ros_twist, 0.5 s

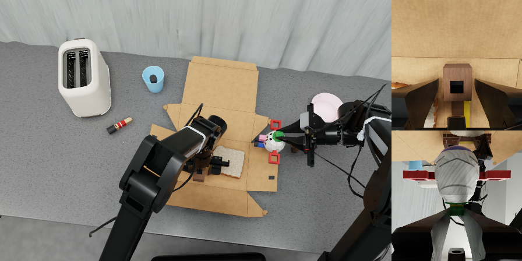R 365 -191 215, 15 92 -36, -99 16 -1, 18. L 316 26 23, -17 2 -99, 15 99 0, 53. Camera 60 52 956, 40 -2 -92, -2 -100 1

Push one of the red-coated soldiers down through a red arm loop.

right_twist: {linear: {x: 0.148, y: 0.051, z: 0.062}, angular: {x: 0.00, y: 0.00, z: 0.00}}
right_gripper: {position: 0.000}
left_twist: {linear: {x: 0.035, y: 0.050, z: 0.172}, angular: {x: -0.04, y: 0.01, z: 0.37}}
left_gripper: {position: 0.053}
